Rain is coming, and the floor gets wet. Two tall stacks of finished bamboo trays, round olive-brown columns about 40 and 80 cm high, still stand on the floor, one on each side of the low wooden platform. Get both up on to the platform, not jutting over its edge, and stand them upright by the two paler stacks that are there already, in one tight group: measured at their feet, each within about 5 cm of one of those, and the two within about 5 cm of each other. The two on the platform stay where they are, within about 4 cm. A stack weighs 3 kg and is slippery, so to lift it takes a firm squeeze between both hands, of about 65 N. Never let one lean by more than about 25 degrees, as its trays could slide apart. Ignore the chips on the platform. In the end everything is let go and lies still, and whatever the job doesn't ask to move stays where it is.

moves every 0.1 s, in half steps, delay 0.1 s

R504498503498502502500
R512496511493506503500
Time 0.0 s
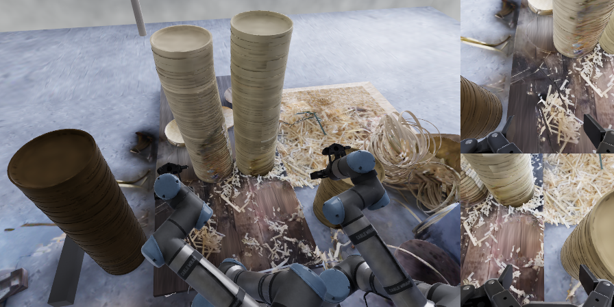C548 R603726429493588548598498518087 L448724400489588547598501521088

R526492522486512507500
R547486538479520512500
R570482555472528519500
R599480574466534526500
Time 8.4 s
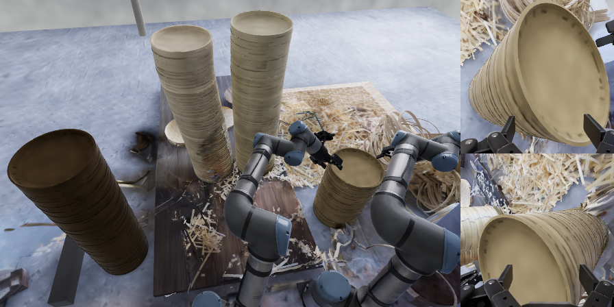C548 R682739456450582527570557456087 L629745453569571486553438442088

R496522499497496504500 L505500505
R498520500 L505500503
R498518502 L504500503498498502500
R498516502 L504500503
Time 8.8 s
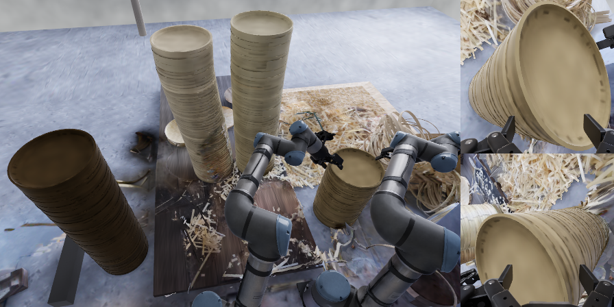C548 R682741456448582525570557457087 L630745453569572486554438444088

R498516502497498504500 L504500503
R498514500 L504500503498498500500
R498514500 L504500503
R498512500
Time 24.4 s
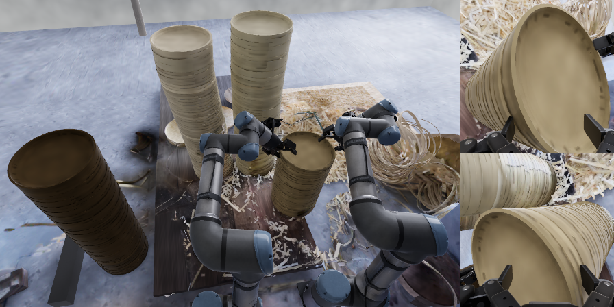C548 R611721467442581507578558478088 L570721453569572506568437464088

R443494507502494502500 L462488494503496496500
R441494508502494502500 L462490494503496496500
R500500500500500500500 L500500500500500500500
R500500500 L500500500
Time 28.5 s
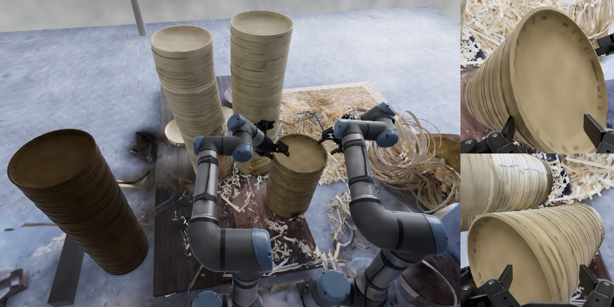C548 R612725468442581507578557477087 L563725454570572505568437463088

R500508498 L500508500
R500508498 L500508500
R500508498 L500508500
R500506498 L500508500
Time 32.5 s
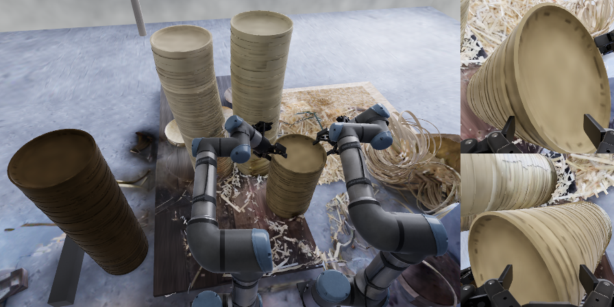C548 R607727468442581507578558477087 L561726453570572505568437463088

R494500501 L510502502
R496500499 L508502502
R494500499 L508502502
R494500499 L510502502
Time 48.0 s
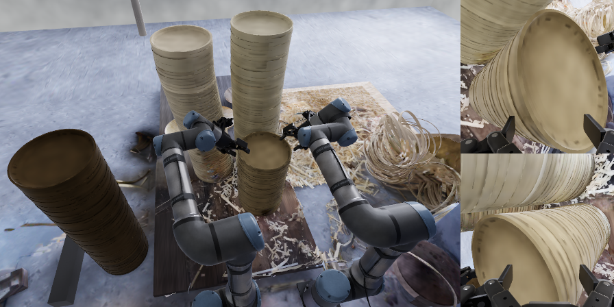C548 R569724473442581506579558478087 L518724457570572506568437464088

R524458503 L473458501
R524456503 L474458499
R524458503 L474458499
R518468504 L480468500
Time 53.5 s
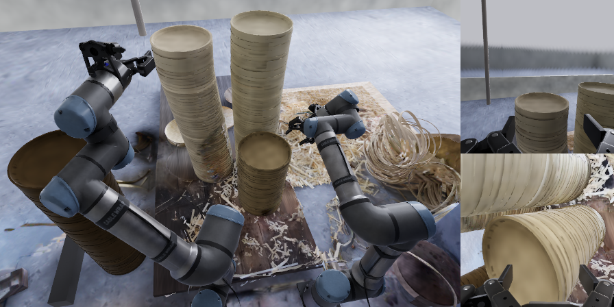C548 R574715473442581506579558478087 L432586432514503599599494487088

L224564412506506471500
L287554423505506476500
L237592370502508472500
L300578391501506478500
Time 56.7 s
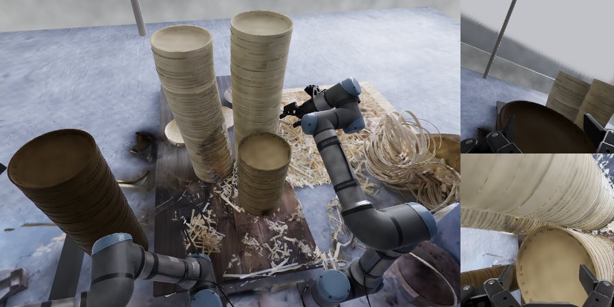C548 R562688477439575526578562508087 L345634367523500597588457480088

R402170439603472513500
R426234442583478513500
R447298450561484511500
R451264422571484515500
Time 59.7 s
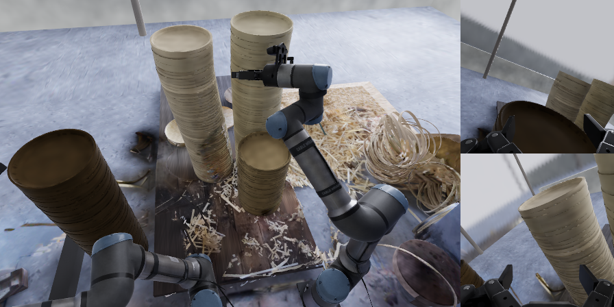C548 R503626468416527548555542572087 L345634367523501597588457480088

R207524444516476520500
R272520449513482517500
R205532405514476523500
R272526418510482518500
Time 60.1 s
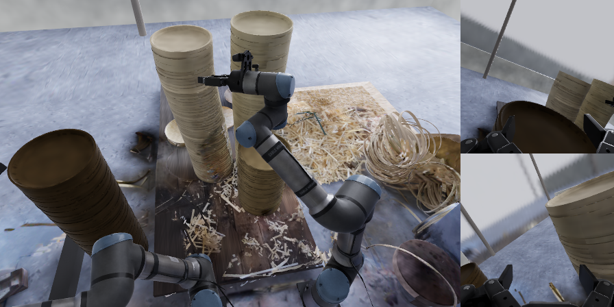C548 R473628464411518542545541579087 L345634367523501597588457480088

R215540368509476524500
R282532390506482520500
R237544338507476526500
R302536369504482519500
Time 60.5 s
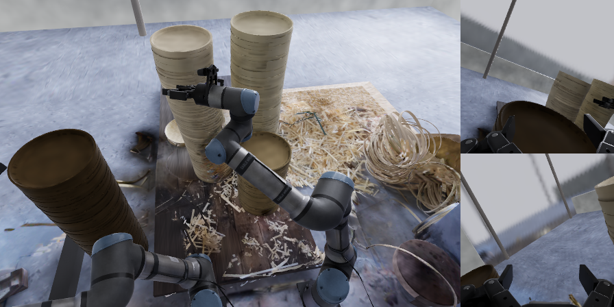C548 R442632451406508534535541584087 L345634367523501597588457480088

R271548322505478526500
R329538359502482519500
R310548320501480523500
R312552302499478524500
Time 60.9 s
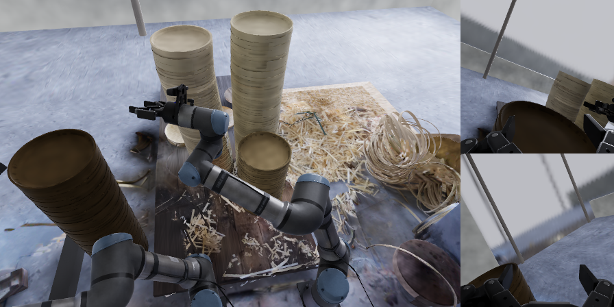C548 R416637433404499526523542588087 L345634367523501597588457480088

R354544337500484520500
R370542340498484518500
R403534376499488514500
R434524413498492510500
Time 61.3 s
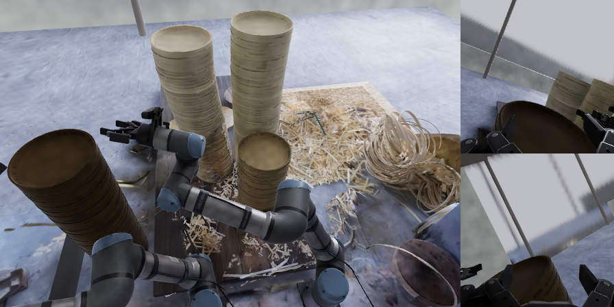C548 R397642412402490519513544589087 L345634367523501597588457480088

R460516445499494506500
R478510469
R489506485
R493504493
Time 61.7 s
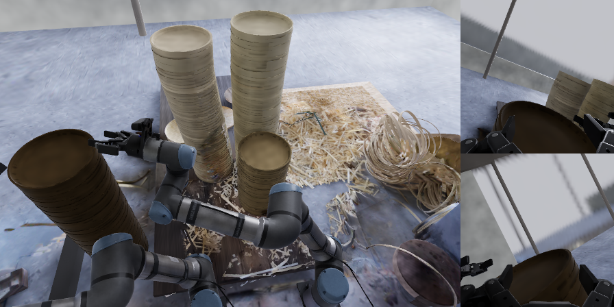C548 R391644404402487516509545589087 L345634367523501597588457480088

R496502497
hold
hold
hold
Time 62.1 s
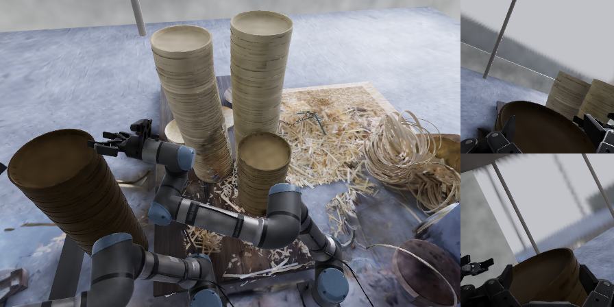C548 R391645403402487516509545589087 L345634367523501597588457480088

hold
R496502497 L497512505
R493506496500502500500 L496522509
R491508494 L495532513498502500500
R489508494 L497536516
R489508494 L499534516
R489508496500502502500 L499534514498504502500
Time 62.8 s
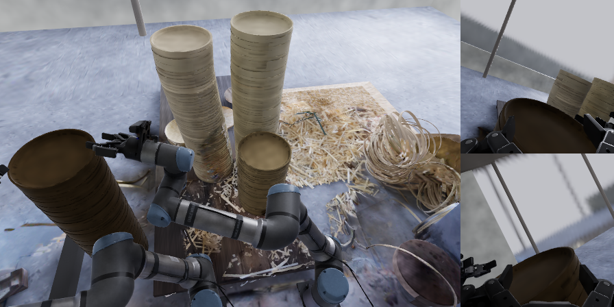C548 R389645403402487516509545589087 L345637368523501597588457479088

R491506496 L500528512
R491506496 L500526512
R493506496 L498526510
R493506496 L496524509
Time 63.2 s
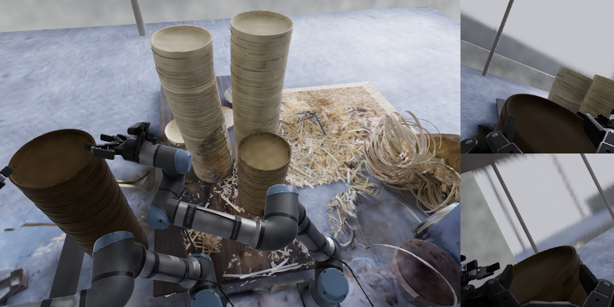C548 R388646402402486517509545589087 L345641370524502597588457479088

R493506496500502500500 L496522509498502500500
R495504497 L498520508
R494504499 L498518508
R494504499 L496518507
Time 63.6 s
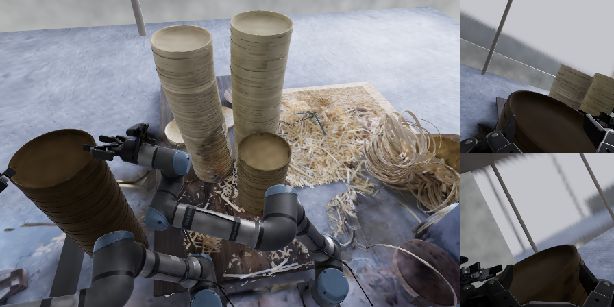C548 R387647402402486517509545589087 L344644371525502597588457478088

R496504499 L497516505
R496504499 L497516505
R496502499 L497514505
R496502499 L499512506
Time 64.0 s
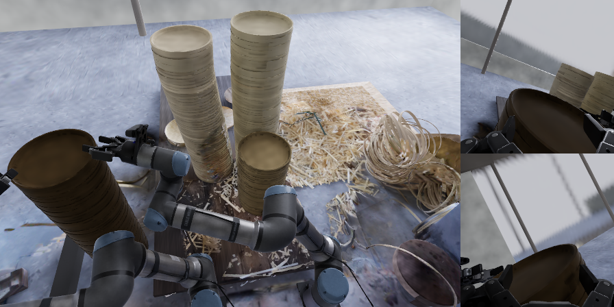C548 R387647401403486518510545589087 L344645371525503597588457478088

L499510504
R498502500 L501508504498502500500
R498502500502502500500 L501506504
R498502498 L501506504
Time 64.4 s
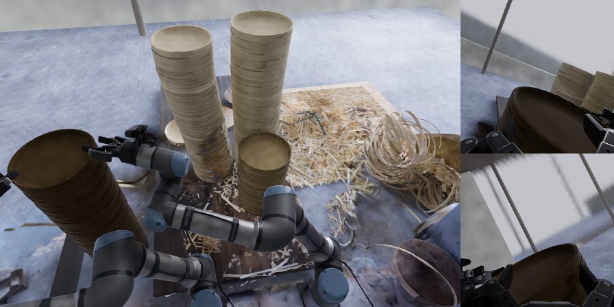C548 R386648401403486518510545589087 L344647372526503597587457478088

R498502498 L499508504
L499508504
R498504500 L499508504
R496504499 L499508504
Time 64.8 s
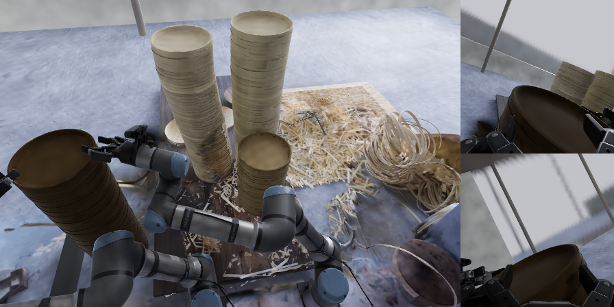C548 R386647401403486518510544589087 L344648372526503596587457478088

R496504499 L499510504
R496504499 L499510504
L499508504
L500504502
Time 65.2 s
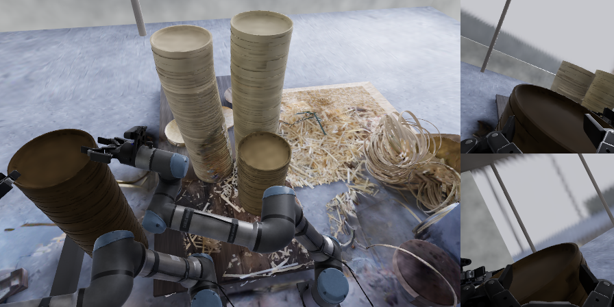C548 R385648401403486518511544589087 L343649373526503596587457478088

hold
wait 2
R498498498 L505500503
R496500497 L507498506
R496500497 L507498504
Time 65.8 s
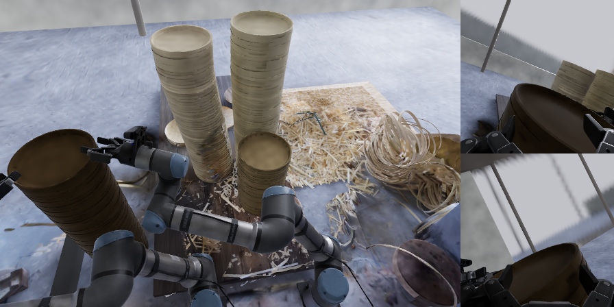C548 R385648401403486518510544589087 L343649373526503596587457478088

R495502497 L507498504
R493502496 L507500504
R493502496 L507500504
R493502494 L507500506
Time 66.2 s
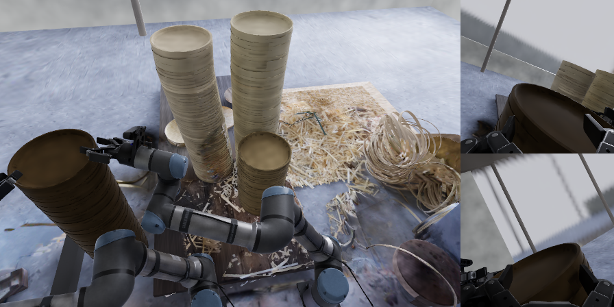C548 R385648400403486518510544589087 L344649373526503596587457478088

R493502494 L507500506
R495502497 L505498503
R495502497 L505498503
R495502497 L505498503
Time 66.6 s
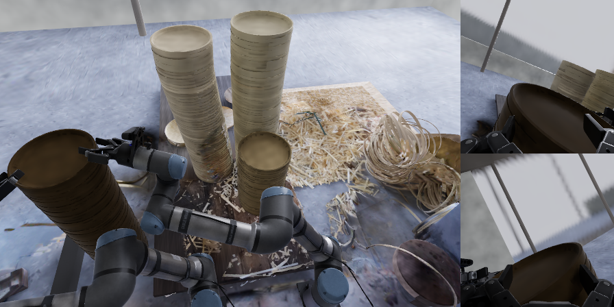C548 R384648400403486518510544589087 L345649374526503596587457478088

R495502497 L505498503
R495502495 L505498503
R495504495 L507498504
R493504494 L507498504
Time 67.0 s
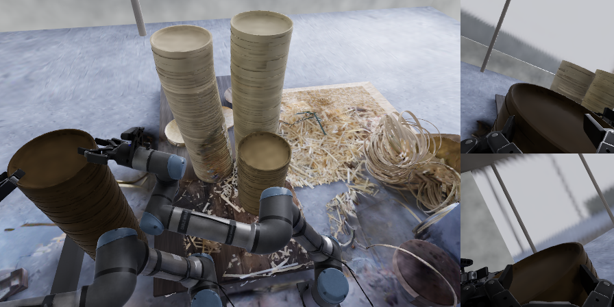C548 R384648400403486518510544589087 L346649374526503596587457478088

R495504495 L505498503
R493506493 L506498501
R493506493 L504498501500502500500
R493506493 L504498501
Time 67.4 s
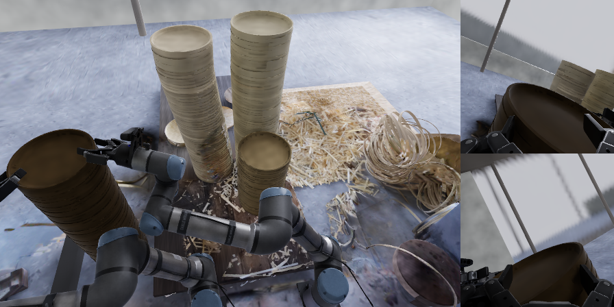C548 R383648399403486519510544589087 L346649375526503596587457478088

R495506493
R495506493
R495506493
R495506493
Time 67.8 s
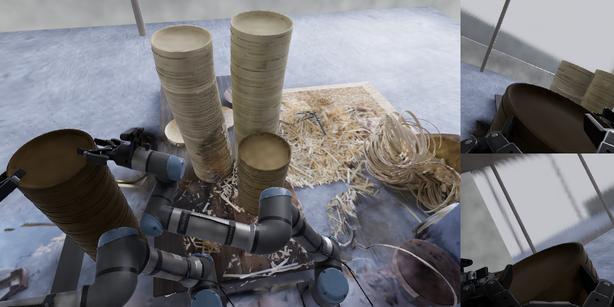C548 R383648399403485519511544589088 L346649375527503596587456477088

R495506493
R495506493
R495506493
R495506493
R495506493
R495506493
R495506493
R495506493
R495506493
R493506493
R493506493 L504500503
R494506491 L504500503
R492506490 L505500503
R492506490 L505500503
R492506490 L505500503
R494506491 L505500503
R494506489 L505500503
R494506489 L505500503
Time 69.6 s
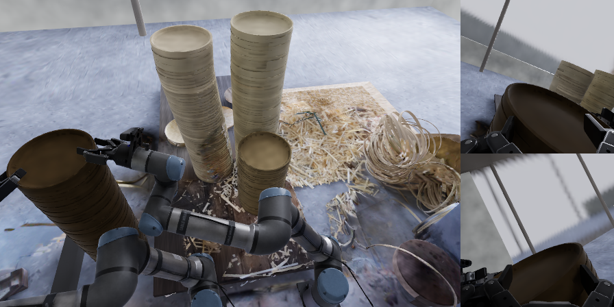C548 R383648400403485519511544589088 L346649375527503596587456477088

R494506489 L505500503
R494506489 L505500503
R494506489 L505500503
R494506489 L505500503
R494506489 L505500503
R494506489 L505500503
R494506489 L505500503
R494506489 L505500503
R494508489 L507500504
R494508489 L509500506
R497506487 L511498506
R497504487498496498500 L511498506
R497502485 L511498506
R499498485500496500500 L511496506
R499496485 L511496504
R501492484 L511496504
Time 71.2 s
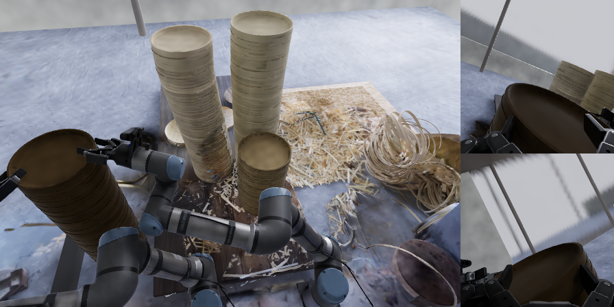C548 R383648400403486520511545589088 L347649375527503596587456477088

R501490484 L511496504
R503488484 L513494505
R503486484 L513492505
R501484484 L511490504
R501482484 L511488504
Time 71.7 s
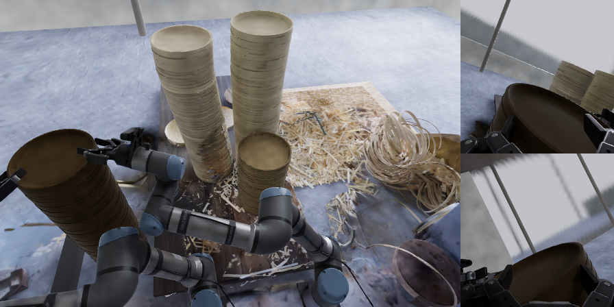C548 R383648400403486519511545589088 L347649375526503596587456477088

R501480486 L511484504
R501476486 L511482504
R499476485 L511482504
R499478485 L509482504
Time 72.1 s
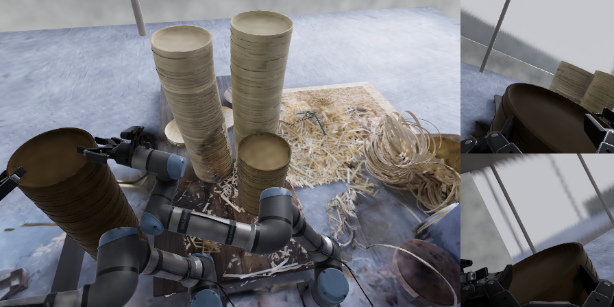C548 R384647400403486519511545589088 L347648375526503596587456477088

R499474485 L509480504
R500500500500500500500 L500500500
R500500500
R500500500 L496506499
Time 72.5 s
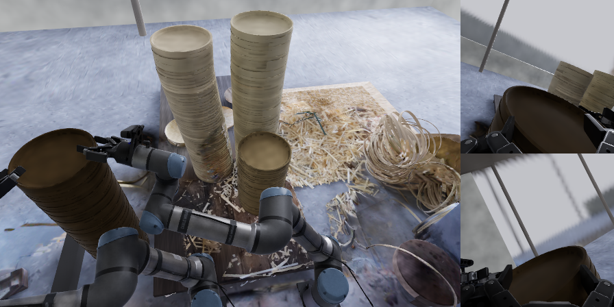C548 R384645399403485519510544589088 L347646375527503596587456477088

L496506499
L496506497
L496506497
L496504497
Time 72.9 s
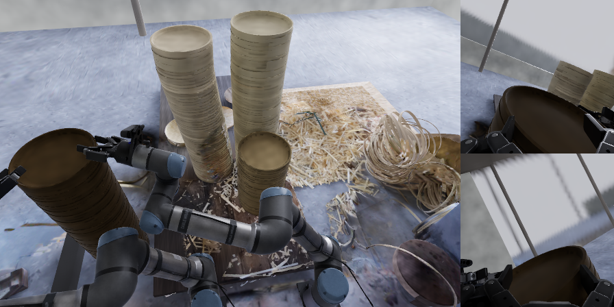C548 R384645400403486519511545589088 L347647375527503596587457477088

R501500496 L496504499
R501500496 L494504499
R501500496 L496502499
R501500496
hold
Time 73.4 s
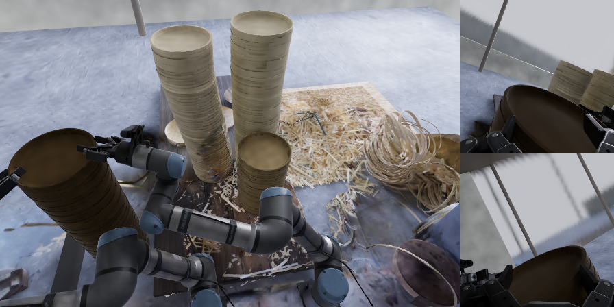C548 R384645400403486519511545589087 L347647375527503596587457477088

hold
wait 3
R504500503 L496498497
R507500506 L493498494
R507500506 L493498494
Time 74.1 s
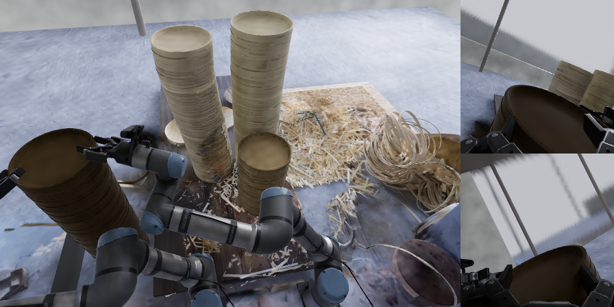C548 R384645399403486519511544589087 L347647375527503596587456477088

R511498508 L491500494
R512498511 L489500492
R514498511 L489500492
R514498511 L487500491
